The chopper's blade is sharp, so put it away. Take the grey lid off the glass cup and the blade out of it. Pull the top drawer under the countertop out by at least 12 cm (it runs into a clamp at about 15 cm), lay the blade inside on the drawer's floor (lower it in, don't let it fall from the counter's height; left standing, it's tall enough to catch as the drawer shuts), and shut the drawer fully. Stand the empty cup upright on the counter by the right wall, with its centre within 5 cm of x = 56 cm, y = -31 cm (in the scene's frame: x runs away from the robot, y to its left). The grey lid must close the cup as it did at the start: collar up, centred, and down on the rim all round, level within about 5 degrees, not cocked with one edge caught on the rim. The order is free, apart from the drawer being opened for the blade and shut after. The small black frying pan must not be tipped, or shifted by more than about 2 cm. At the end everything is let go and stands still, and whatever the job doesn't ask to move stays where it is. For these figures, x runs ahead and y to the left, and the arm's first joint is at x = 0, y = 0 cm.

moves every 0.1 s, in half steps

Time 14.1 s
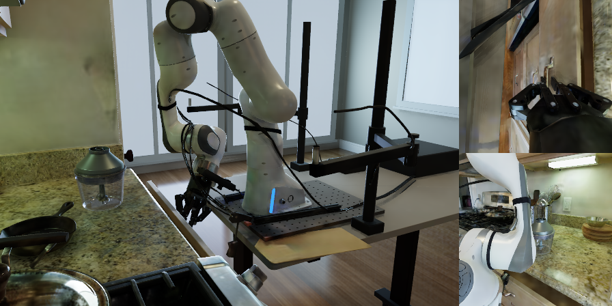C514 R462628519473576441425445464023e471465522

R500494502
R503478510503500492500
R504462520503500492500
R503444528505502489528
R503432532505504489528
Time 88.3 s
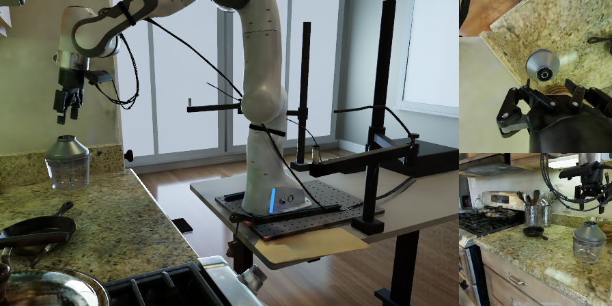C514 R370548543480598500497500400088e497451531

R570444498
R556464499
R544478500
R528490501
R518496502
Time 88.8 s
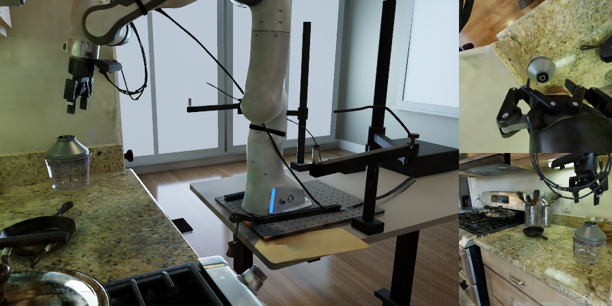C514 R377541542480598501497500400088e506448529

R510500503
R508500503
R506500503
R504498504
R504498502
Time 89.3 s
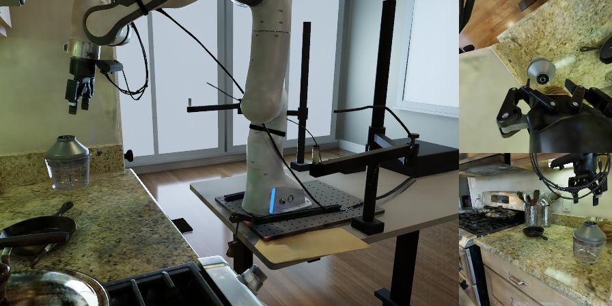C514 R379541542482598501497500400088e506448529

R500496502
R498496502
R496496502
R496496500
R496498498
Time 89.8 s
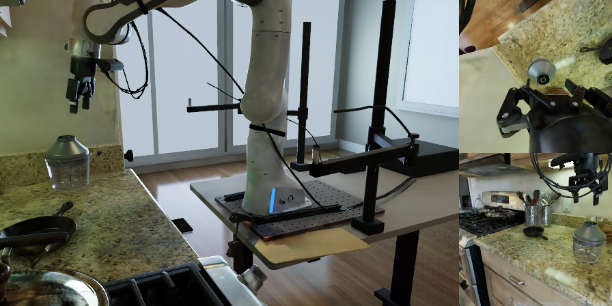C514 R379541543482598501497500400088e506448529

R496500498
R496502498
R498502498
R498504498
R498504498
R498504498
R498504498
R498502498
hold
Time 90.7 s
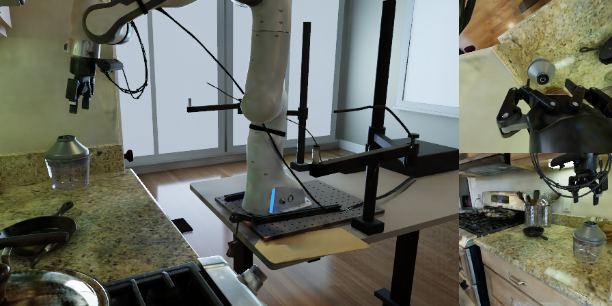C514 R379541543482598501497500400088e506448529

hold
hold
hold
hold
hold
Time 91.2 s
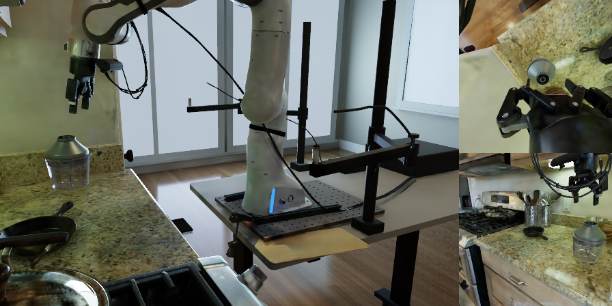C514 R379541543482598501497500400088e506448529

done
